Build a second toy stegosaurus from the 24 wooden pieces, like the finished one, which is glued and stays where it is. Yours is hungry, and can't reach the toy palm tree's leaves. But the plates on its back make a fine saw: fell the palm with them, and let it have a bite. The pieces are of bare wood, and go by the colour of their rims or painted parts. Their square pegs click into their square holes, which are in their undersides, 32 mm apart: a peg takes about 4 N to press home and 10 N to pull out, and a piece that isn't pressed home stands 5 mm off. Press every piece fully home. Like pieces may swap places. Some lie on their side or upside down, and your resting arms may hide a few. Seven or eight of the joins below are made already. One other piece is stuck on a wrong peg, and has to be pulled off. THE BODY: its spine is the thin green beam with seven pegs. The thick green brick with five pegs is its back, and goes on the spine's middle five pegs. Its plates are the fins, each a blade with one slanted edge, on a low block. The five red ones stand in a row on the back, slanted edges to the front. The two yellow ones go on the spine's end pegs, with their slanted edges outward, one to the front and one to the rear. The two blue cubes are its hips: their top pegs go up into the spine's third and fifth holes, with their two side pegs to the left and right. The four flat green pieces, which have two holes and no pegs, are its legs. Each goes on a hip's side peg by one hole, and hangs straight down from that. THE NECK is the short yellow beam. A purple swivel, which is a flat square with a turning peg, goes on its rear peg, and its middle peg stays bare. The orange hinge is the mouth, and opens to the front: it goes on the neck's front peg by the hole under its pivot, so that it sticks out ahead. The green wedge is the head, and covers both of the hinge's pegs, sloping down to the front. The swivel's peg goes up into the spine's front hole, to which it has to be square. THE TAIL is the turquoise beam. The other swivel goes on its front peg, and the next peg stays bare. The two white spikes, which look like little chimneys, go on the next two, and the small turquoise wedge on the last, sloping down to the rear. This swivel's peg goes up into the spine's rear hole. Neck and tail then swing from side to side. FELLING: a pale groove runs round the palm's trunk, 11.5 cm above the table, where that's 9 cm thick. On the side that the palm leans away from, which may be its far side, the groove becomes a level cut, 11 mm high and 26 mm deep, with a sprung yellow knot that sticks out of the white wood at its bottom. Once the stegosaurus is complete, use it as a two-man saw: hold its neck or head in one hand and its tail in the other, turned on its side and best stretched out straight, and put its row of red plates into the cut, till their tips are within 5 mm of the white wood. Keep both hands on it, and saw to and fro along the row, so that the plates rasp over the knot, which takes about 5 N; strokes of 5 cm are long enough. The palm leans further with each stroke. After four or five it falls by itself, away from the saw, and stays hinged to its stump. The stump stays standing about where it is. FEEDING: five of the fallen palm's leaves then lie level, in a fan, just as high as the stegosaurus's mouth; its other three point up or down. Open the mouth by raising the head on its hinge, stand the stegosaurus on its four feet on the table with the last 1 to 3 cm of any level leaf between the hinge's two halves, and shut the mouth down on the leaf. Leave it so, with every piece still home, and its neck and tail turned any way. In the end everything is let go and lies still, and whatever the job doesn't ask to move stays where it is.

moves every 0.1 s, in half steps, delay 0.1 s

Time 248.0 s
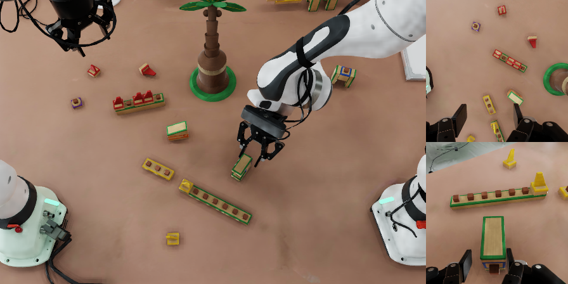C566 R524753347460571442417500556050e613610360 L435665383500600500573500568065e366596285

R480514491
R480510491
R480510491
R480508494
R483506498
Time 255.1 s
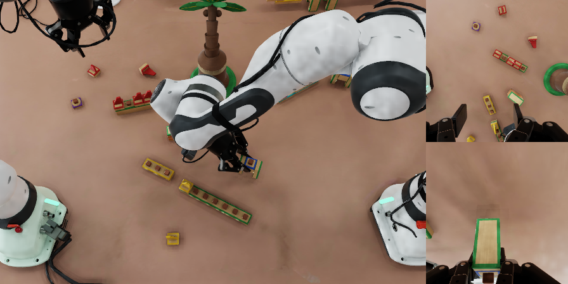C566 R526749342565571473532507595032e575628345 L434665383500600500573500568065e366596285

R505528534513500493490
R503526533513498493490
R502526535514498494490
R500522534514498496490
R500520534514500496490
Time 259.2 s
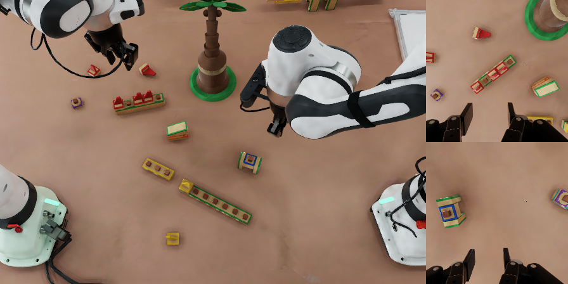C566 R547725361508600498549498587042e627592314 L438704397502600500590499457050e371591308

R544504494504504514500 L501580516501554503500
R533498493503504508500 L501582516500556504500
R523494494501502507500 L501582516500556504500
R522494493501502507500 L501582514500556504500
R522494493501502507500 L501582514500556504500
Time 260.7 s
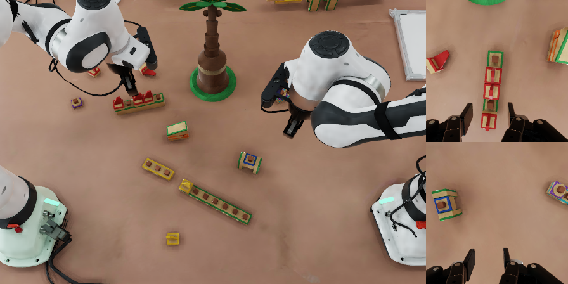C566 R554725360499600501551500586042e636592306 L438735399501600500533500406050e381593328

R495506502 L500530509501518503500
R495504502 L500528509501516503500
R495504502 L498522508499512502500
R495504502 L498518508499508502500
R495504502 L498512508501506503500
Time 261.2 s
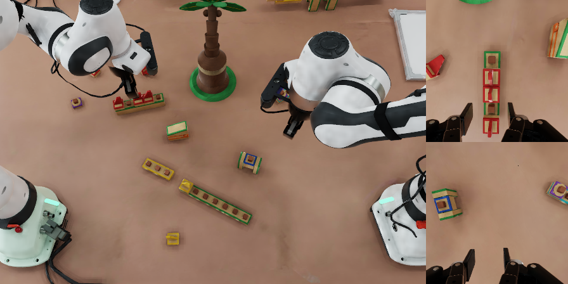C566 R554725360500600501551499586042e636592306 L438738399501600500526500403050e382594330

R495504502 L500510509
R495502502 L500510509
L500510509
L500510509
L501508507
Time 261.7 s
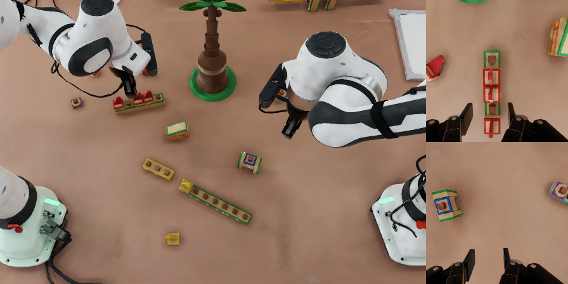C566 R553725360500600500551500586042e635592307 L438739399500600500524500403050e382594331

L501504507
L503500506
L503496506
L502496505
hold
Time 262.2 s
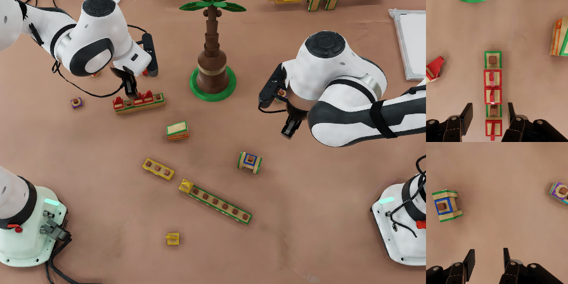C566 R553725360500600500551500586042e634592308 L438740400500600501523501403050e383595332

hold
L496500498
L496500498
L496500498
L496500498
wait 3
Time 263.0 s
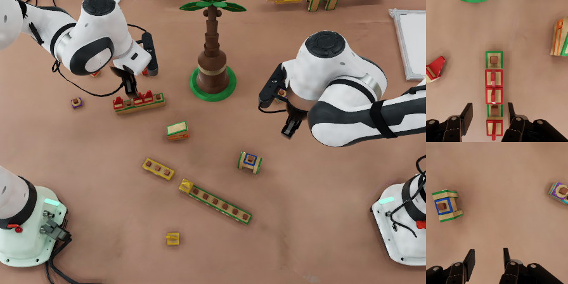C566 R553725360500600500551500586042e634592308 L438740400500600500524500403050e383595333

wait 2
L502510496
L503522495
L503542495
L505560496
L505570498
L505572498
L504558500
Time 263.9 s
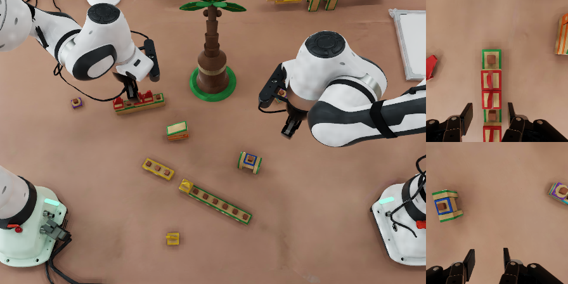C566 R553725360500600500551500586042e634592308 L438747399498600500524500403050e385597337

L503546504
L503536506
L504530509
L504524509
L505524507
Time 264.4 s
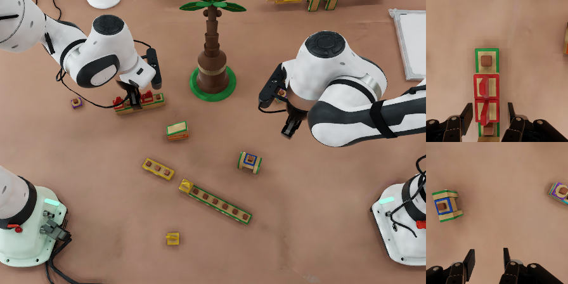C566 R553725360500600500551500586042e634592308 L438755399498600499524500403050e389600344

L503522506
L504522505
L504520505
L504518505
L506512506
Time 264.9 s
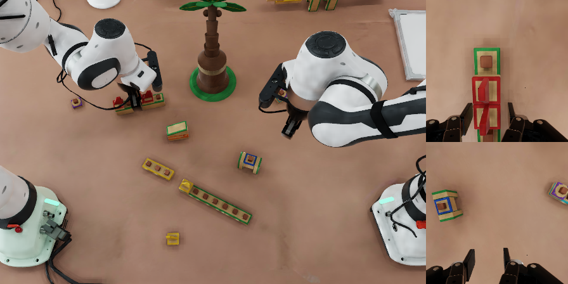C566 R553725360500600500551500586042e635592307 L438758399499600499524499403050e390602346

L506508506
L507504504
L505504503
L505502503
L504502500
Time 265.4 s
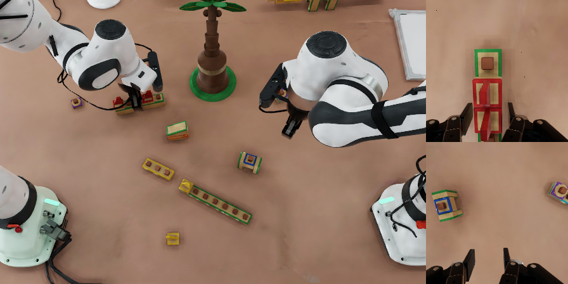C566 R553725360500600500551500586042e635592307 L438759400499600500524500403050e391602348

L504502497
L502502496
L500500496
L497500496
L496500498
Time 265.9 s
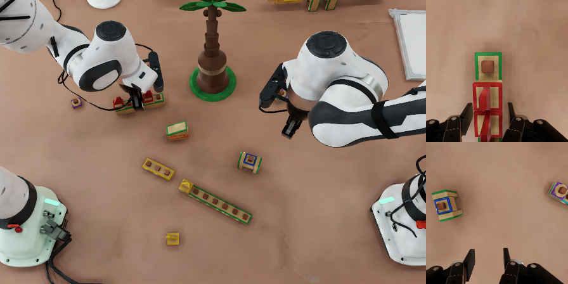C566 R553725360500600500551500586042e635592307 L439760400500600500524500403050e391603348

L496500498
L496498498
L497498496
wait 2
L498498499500500500460
L500496500500500500460
L500496500500500500460
L500496500500500500466
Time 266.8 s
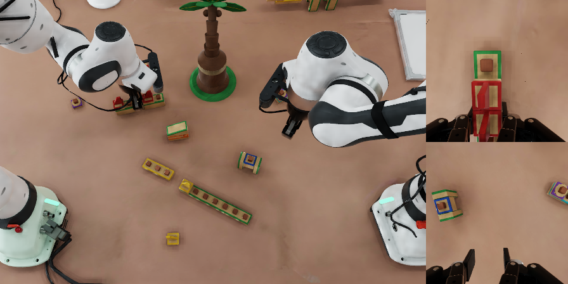C566 R553725360500600500551500586042e635592307 L439760399500600500524500403034e391603348

L500496500500500500468
L500496500500500500468
L500496500500500500468
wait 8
R500486500 L500484500
R500472500 L498470499
R498436499 L500432496498504499490
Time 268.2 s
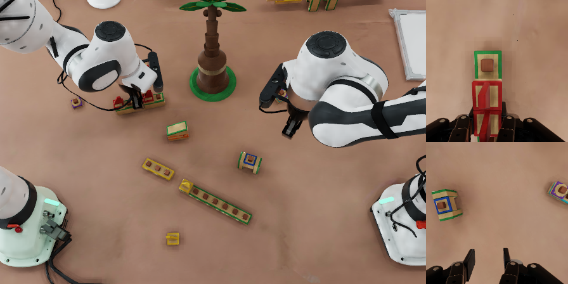C566 R553725360500600500551500586042e636592306 L439759400500600501524501403033e391602346

R497402501 L500400491498508499490
R496378503 L509368475498514499490
R498368504 L516350461498518499490
R501394503 L525364443498520499490
R501426503 L530388434499518497490
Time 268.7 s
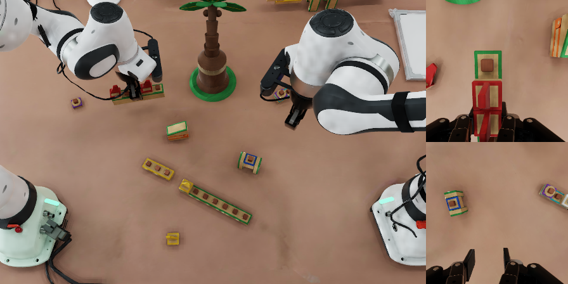C566 R553708360501600501551499586042e642593300 L441741398499600501518501402033e384596334

R499454502 L533412429497518496490
R497476501 L528444442496514495490
R496488503 L534456439495514497490
R496494503 L541458436495514497490
R496496503 L551456425495514497490
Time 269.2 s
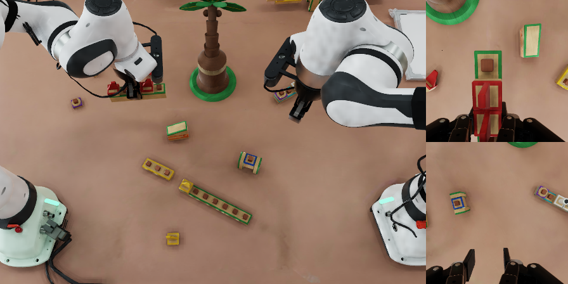C566 R554701360501600502551498586042e647594296 L445726389498600503509503400033e378592318

R496496503 L545462436494512494490
R495496502 L550462431496512495490
R495496502 L552462428496512495490
R496496500 L556462419496514495490
R494498499 L550470431494510494490
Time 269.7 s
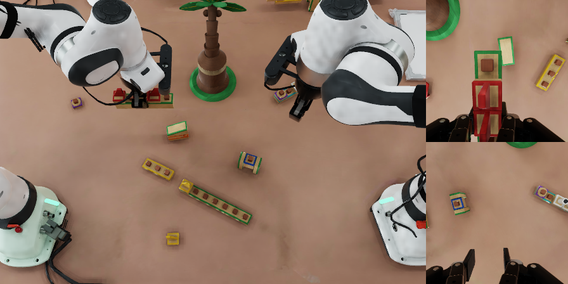C566 R554700360500600501552499586042e647594296 L453719378498600503501503400033e375591311

R496502498 L553472429493510496490
R496502498 L555476425493510496490
R496504498 L564476416493512496490
R498504499 L558478429493508496490
R498504499 L563480424493508496490
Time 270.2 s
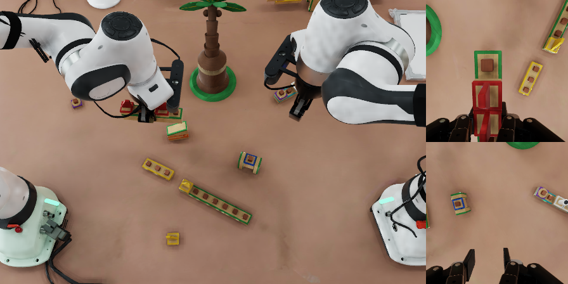C566 R553700360500600501551499586042e647594296 L460716366498600503492503400033e374591307

R498504499 L563482423493508496490
R498504499 L571484413493510496490
R498504499 L562486426493508496490
R498504499 L563492423493510496490
R498504499 L567498420490510497490
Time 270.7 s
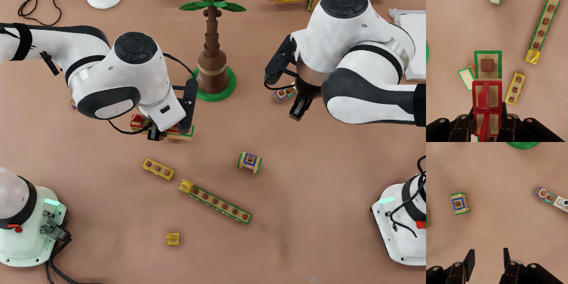C566 R553700360500600501551499586042e647594296 L468714354499600504485504401033e374592305

R498504499 L574502412490512497490
L567504425489508499490
L572514420488508498490
L575522418487510500490
L582530410487512500490
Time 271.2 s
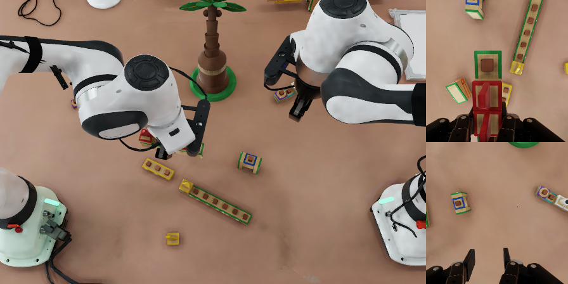C566 R553700360500600500551500586042e647594297 L475714343499600506479505402033e375592304

L576528425488510498490
L578534426489510499490
L579540428491512500490
L581546423492514498490
L574540433492512498490
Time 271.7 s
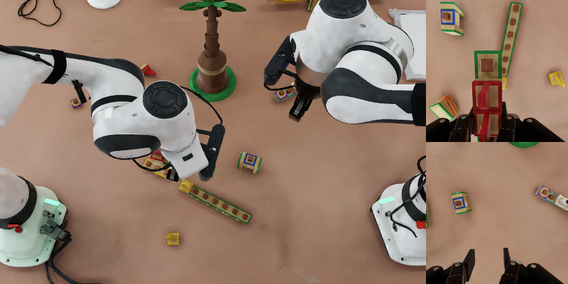C566 R553700360500600500551500586042e647594297 L482718330499600504472504404033e381592308

L574550433491512500490
L573558435491512500490
L577568427491512500490
L568560436489510499490
L564572439489510499490
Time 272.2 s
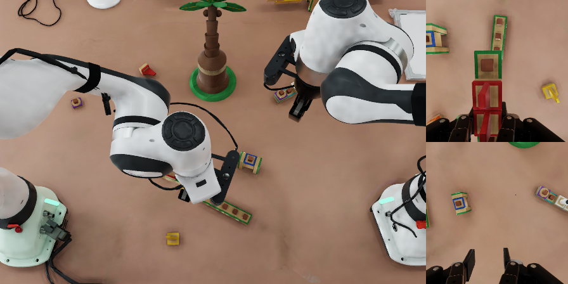C566 R553700360500600500551500586042e647594297 L490726320499600505464504407033e391594316

L560582446489512499490
L558588447491512500490
L552580453489510499490
L547576462491508500490
L541568474491506500490
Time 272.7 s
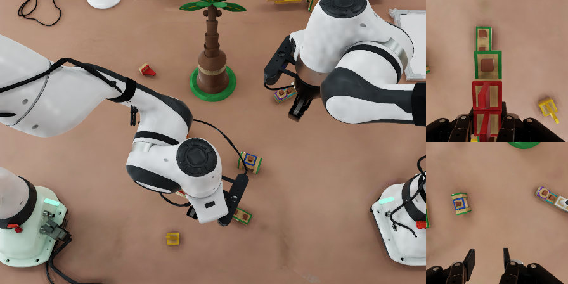C566 R553700360500600500551500586042e647594297 L494737313500600504458503409033e401598323

L537562481493504501490
L534556482494504499490
L533550484494502499490
L532544483494502499490
L529540484494502499490
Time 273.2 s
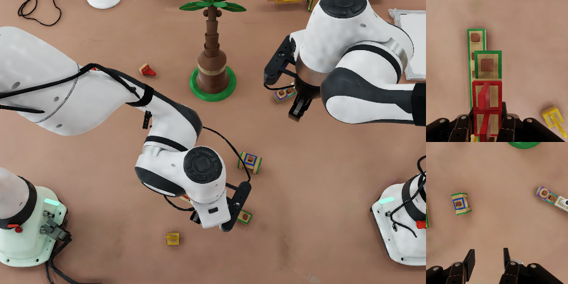C566 R553700360500600500551500586042e647594297 L496745312499600503455502411033e408602327

L529534484494502499490
L528534485
L528536485
L528536485
L528532485
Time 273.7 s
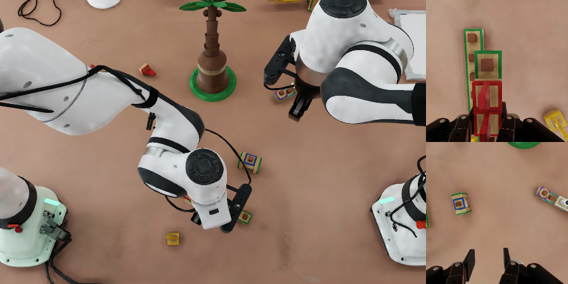C566 R553700360500600500551500586042e647594297 L496747312499600502454501411033e410604328

L526528484
L525524486
L525522486
L522520489
L516518491
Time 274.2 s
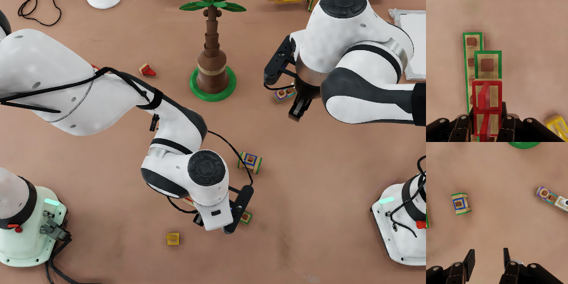C566 R553700360500600500551500586042e647594297 L498749311500600501454501411033e412605329

L507512495
L503504499
hold
L496492503
L496492503
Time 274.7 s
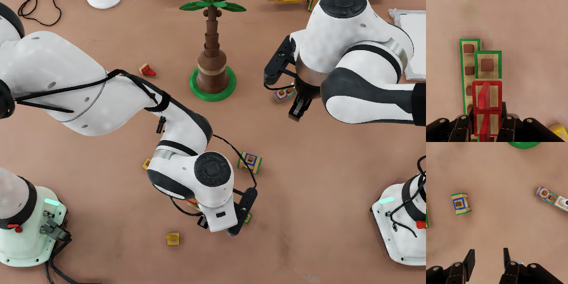C566 R553700360500600500551500586042e647594297 L500752310499600499454499411033e415608331

L496492503
L496492503
L496492503
L496492503
L496492503
L495492502
L495494502
L493496501
L491500500
L490502497
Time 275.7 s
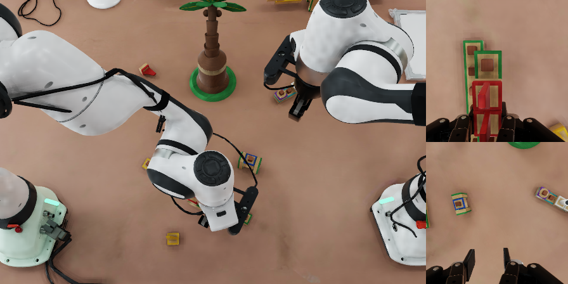C566 R553700360500600500551500586042e647594297 L500751310500600500454500411033e415607330

L492502498
L496500498
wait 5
L508496515
L515492528
L519488537
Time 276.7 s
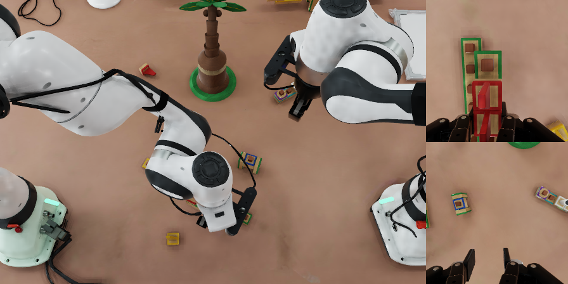C566 R553700360500600500551500586042e647594297 L500751311500600500454500411033e414607330

L520488535
L519496533
L518502525
L516506517
L509512514
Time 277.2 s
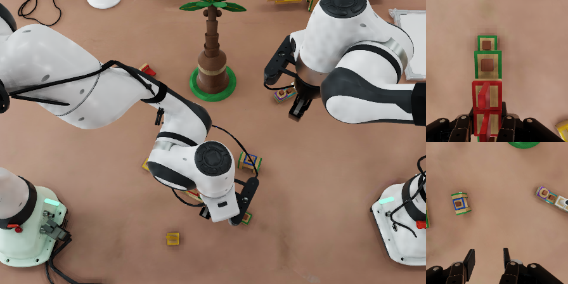C566 R553700360500600500551500586042e647594297 L501749316500600501455501411033e413607332

L503516511
L504518509
L502520510
L499524511
L497526510
L498526508
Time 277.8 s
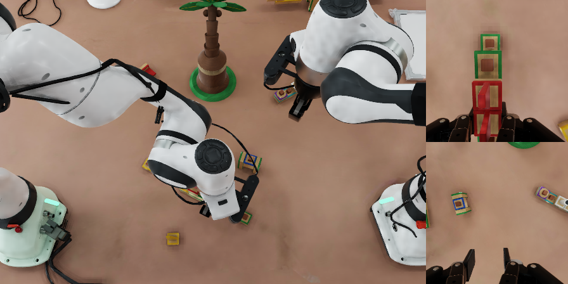C566 R553700360500600500551500586042e647594297 L501750317500600501456501410033e413607332

L501524507
L506522506
L506520506
L509520505
L507520504
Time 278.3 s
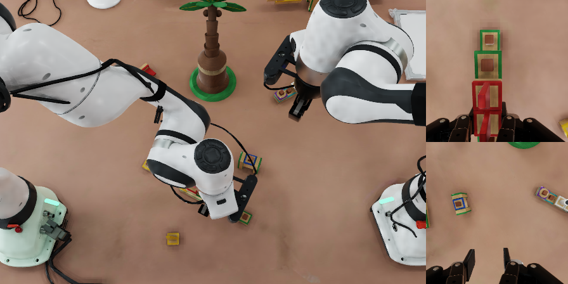C566 R553700360500600500551500586042e647594297 L500751318499600501455501411033e413607332

L509518500
L510512498
L510504498
L510498498
L507496499
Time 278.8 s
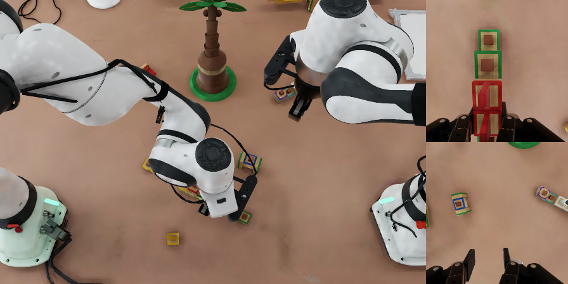C566 R553700360500600500551500586042e647594297 L501753318499600500454499411033e415608334

L503496499
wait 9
L496498500
L496498500
L495498502
L494498503
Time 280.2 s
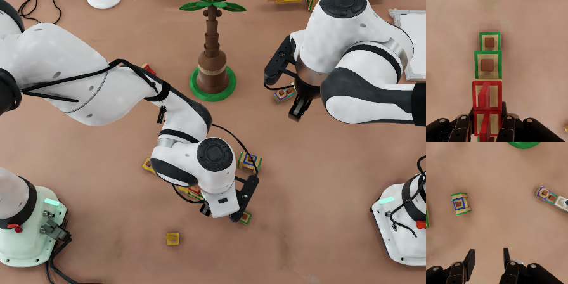C566 R553700360500600500551500586042e647594297 L501753318499600500454499411033e415609334

L494500503
L492500503
L494502503
L494502503
L494504503
L492504503
L494508503
L495510502
L495512502
L495516502
L495516502
L495514502
L495514502
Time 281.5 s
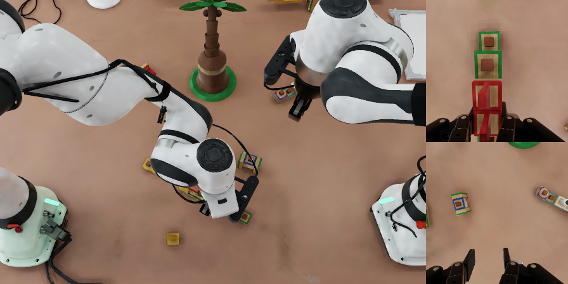C566 R553700360500600500551500586042e647594297 L501753318499600500453500412033e415609334

L495514502
L495514502
L495514502
L495514502
L496512500
L496512500
L496512500
L496512500
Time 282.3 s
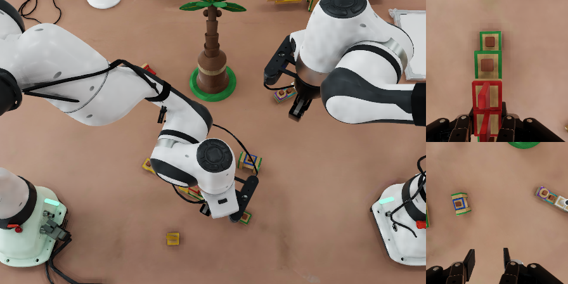C566 R553700360500600500551500586042e647594297 L501753318500600500454500411033e415609334

L496512500
L496512500
L496508500
L498504499
L497500501
L497496501
L498496499
L498494499
L498494499
L498494499
L498494499
L498494499
L498494499
L498494499
L498494499
L498494499
L498494499
L498494499
L498494499
L498494499
L498494499
L498494499
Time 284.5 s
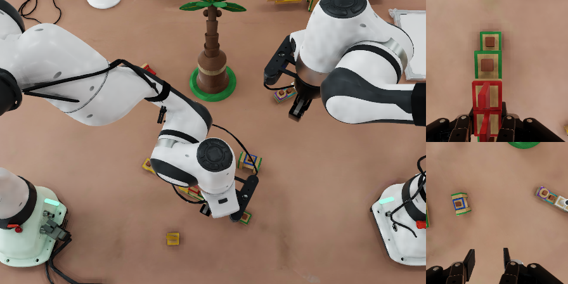C566 R553700360500600500551500586042e647594297 L501753318499600500455499411033e415609334

L498494499
L497494501
L496494503
L495494504
L495496504
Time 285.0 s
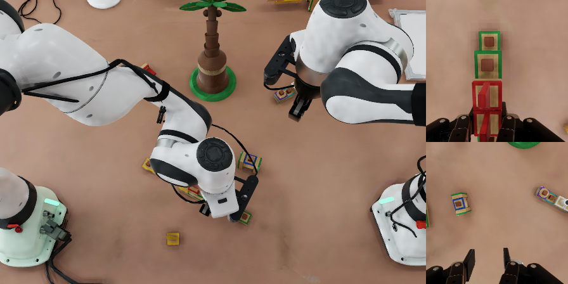C566 R553700360500600500551500586042e647594297 L501753318499600500454499411033e415609334

L496498503
L498498504
L499500502
hold
L501502503
hold
L502504501
L502504501
L502506501
L504508500
L504510500
L506512501
L506512501
L506512501
L506512501
L506512501
L504512500
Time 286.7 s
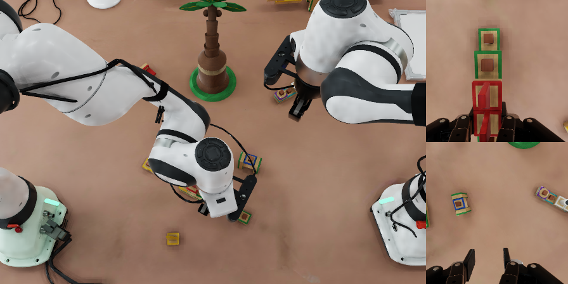C566 R553700360500600500551500586042e647594297 L500753318499600500454499411033e415608334

L504512500
L505512498
L504512497
L504508497
L505504498
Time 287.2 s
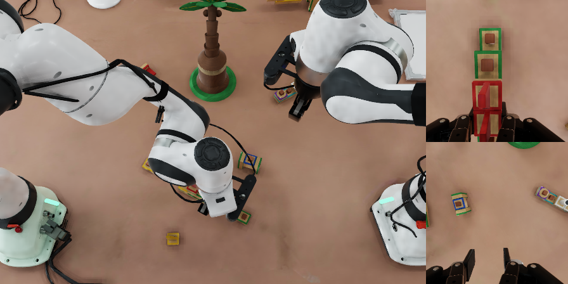C566 R553700360500600500551500586042e647594297 L500755319499600499454499411033e415609334

L505500498
L505500498
L505500498
L505500498
L505500498
L505500498
L505500498
L505500498
L505500498
L500518496501498503490
L494536494
L486552493497498505490
L479568489494498508490
L473576488493496510490
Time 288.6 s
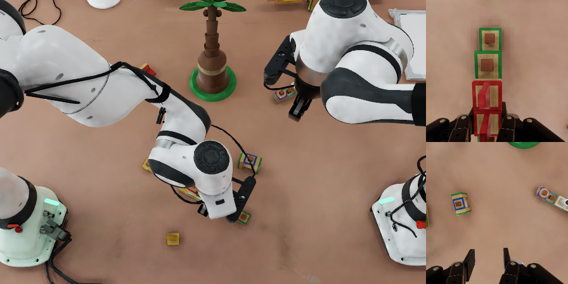C566 R553700360500600500551500586042e647594297 L500755319500600501453501411033e416609334

L469586486492496511490
L469582486492498511490
L469576486492498511490
L500500500500500500490
hold
